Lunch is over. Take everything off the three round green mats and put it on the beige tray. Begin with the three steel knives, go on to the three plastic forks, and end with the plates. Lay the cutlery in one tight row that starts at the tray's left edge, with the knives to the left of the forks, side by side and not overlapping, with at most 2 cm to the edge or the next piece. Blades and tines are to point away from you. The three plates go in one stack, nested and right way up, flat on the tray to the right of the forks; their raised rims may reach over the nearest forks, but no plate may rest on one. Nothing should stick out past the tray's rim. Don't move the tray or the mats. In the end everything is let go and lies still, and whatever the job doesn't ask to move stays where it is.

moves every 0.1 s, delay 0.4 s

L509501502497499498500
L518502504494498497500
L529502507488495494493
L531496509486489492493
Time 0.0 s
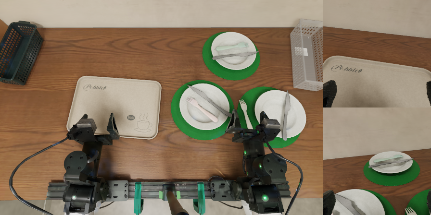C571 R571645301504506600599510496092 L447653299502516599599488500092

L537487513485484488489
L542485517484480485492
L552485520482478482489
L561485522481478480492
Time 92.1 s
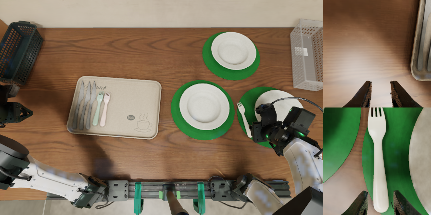C571 R591682297493589546599499515027 L377667304524593527597475501022

R500496506503498501500
R501496505
R501496504
R502497503
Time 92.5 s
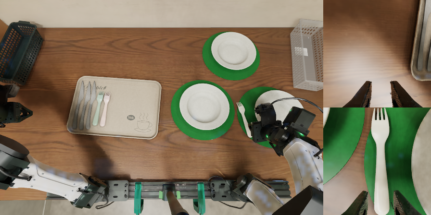C571 R590682298491588547598500518027 L377667304524593527597475501022

R502497503
R502497503
R502497503
R502497502
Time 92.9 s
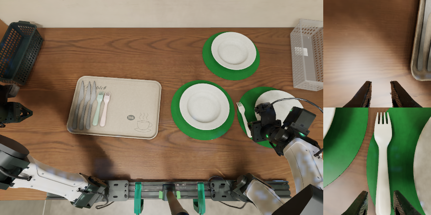C571 R590682299490587548598501519027 L377667304524593527597475501022

R502498501
hold
hold
hold
hold
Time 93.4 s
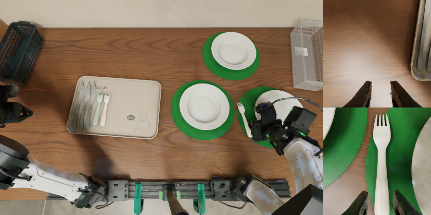C571 R590681299490587549598501519027 L377667304524593527597475501022

R500509506
R499519512
R496528512
R491534508496500502500
R489532501495501503500
R488531495493502503500
R489526492494502503500
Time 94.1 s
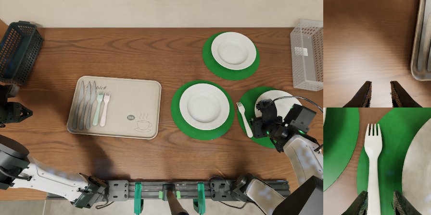C571 R593684305492585553598497520027 L377667304524593527597475501022

R490522492494502502500
R492518489494502502500
R493515488495501501500
R493513488495501501500
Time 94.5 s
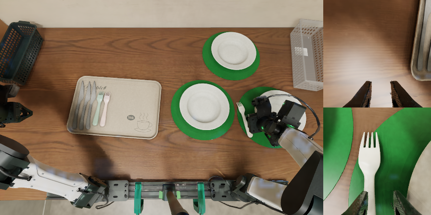C571 R592689309491584553598498520027 L377667304524593527597475501022

R493512488495501501500
R493512488495501501500
R493512488495501501500
R494510490496501501500
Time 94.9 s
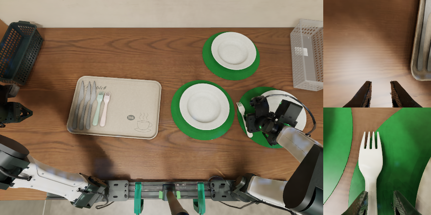C571 R591691310491585552598499520027 L377667304524593527597475501022

R496506494
R498503497
R499501499
R499501499
hold
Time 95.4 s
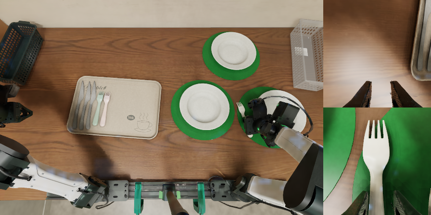C571 R590694307491587549598500519027 L377667304524593527597475501022

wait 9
R499501499500499500495
R499501499500499500495
R500501499500500500490
R500501499500500500490
R502501499500500499491
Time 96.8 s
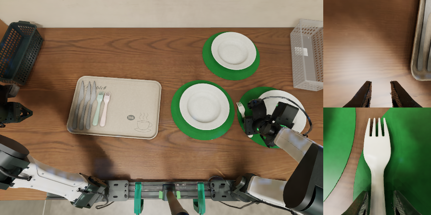C571 R590694307491587549598500519026 L377667304524593527597475501022

R503501499499501499493
R503501499499501499493
R504500499499501498495
R503501499499501498505
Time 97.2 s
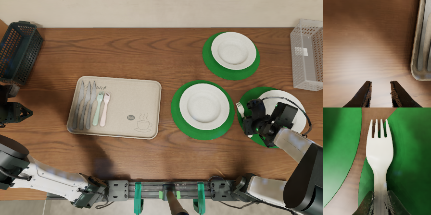C571 R589694307489586549598502520014 L377667304524593527597475501022

R504497498
R504493496
R505483493
R506472492
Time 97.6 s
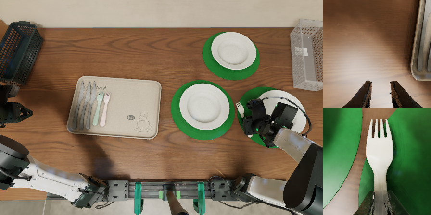C571 R589694307489586549598502520014 L377667304524593527597475501022

R508460495504500498500
R512450500507499497500
R504445508510499497500
R494443513511500497500
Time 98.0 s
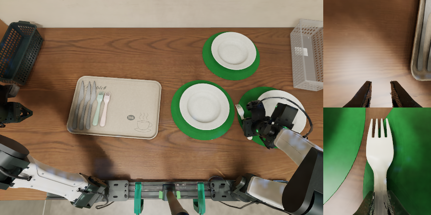C571 R587693302488589543598504519014 L377667304524593527597475501022

R468451515510502499500
R447458518509504501500
R433467519508508503500
R429476516505512504500
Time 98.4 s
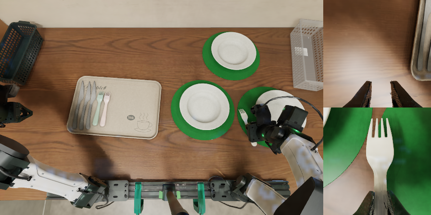C571 R587684297489590541598504518014 L377667304524593527597475501022

R428482516504516505500
R429482519504519505500
R428480524505520506500
R426478527507520507500
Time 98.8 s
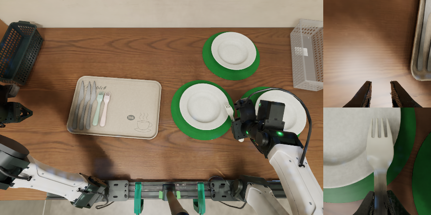C571 R563676299486589544596502526014 L377667304524593527597475501022

R423477527507519508500
R420478526507517508500
R417478526507516509500
R417479524506514509500
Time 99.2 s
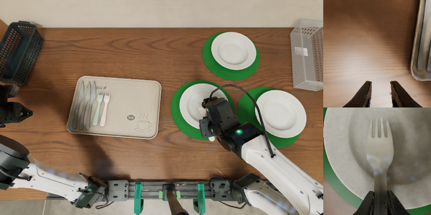C571 R540676301489590543598501522014 L377667304524593527597475501022

R416480522505513509500
R414480521505512509500
R412480520505511509500
R412481520505511509500
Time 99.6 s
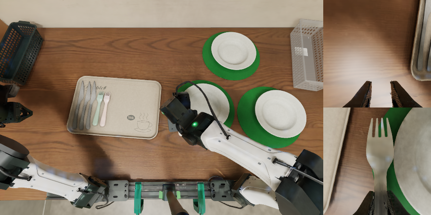C571 R513675306492589546599503513014 L377667304524593527597475501022

R413484520505510509500
R413487520505510509500
R420499519504509509500
R425509519504509510500
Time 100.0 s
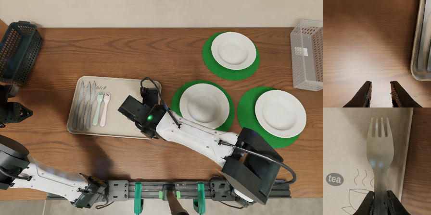C571 R485675310493588547600505506014 L377667304524593527597475501022

R448520517503508509500
R466526515503507508500
R485519511502505505500
R490509509502504503500
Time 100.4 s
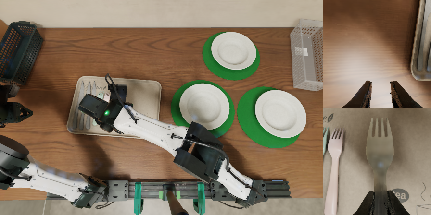C571 R457677314493587549600508499014 L377667304524593527597475501022

R493501507502503503500
R494499506502502502500
R495499506502502502500
R495499506502502502500
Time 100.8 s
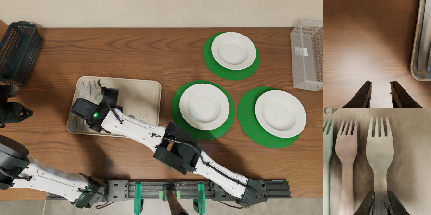C571 R449690316494587549599510494014 L377667304524593527597475501022

R495496506502501502500
R495496505502501502500
R495496505502501502500
R495495505502501502500
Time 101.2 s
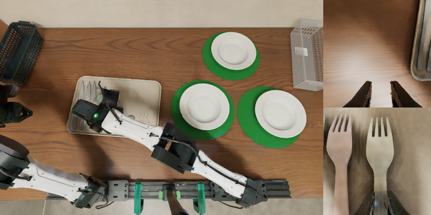C571 R449693316496587549599509493014 L377667304524593527597475501022

R495496505502501502500
R495496505502501503500
R495496504
R497496503
R498496503
R498496502
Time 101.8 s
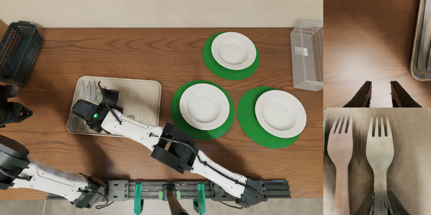C571 R449693317496587549599509493014 L377667304524593527597475501022

R498496502
R499497502
R499497502
R500498501
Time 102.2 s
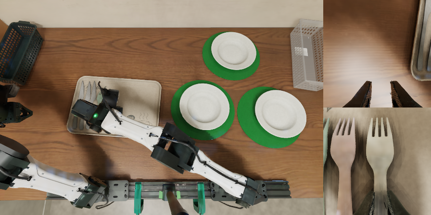C571 R448693317495586550599510493014 L377667304524593527597475501022

hold
hold
hold
hold
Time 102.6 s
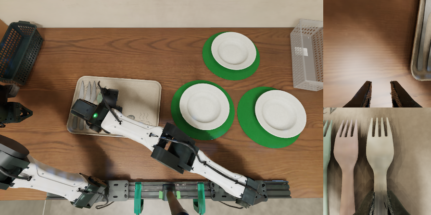C571 R447692317494586550599511493014 L377667304524593527597475501022

R501500500500500499514
R501500500500500499509
hold
hold
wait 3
